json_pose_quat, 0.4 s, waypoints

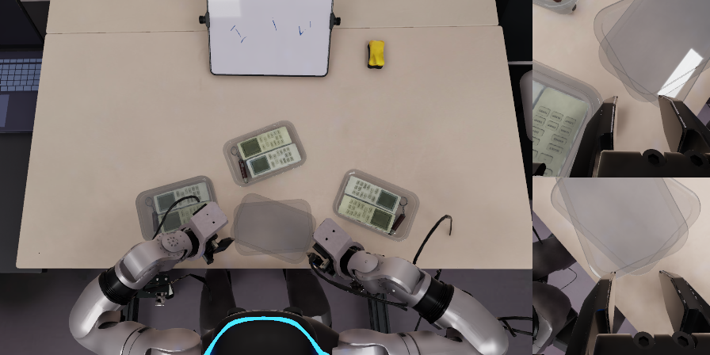R 167 -103 48, 29 50 -81, 71 -68 -16, 36. L 204 89 46, 23 -52 -82, -79 -60 16, 36. Camera 153 -13 846, 21 1 -98, -2 -100 -2
{"right": {"position": [0.167, -0.103, 0.048], "rotation": [0.187, -0.885, -0.353, -0.240], "gripper": 0.036}, "left": {"position": [0.204, 0.089, 0.046], "rotation": [0.197, 0.864, -0.404, 0.226], "gripper": 0.036}}

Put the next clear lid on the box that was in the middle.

{"right": {"position": [0.169, -0.104, 0.052], "rotation": [0.186, -0.882, -0.351, -0.254], "gripper": 0.037}, "left": {"position": [0.207, 0.083, 0.051], "rotation": [0.202, 0.855, -0.416, 0.235]}}
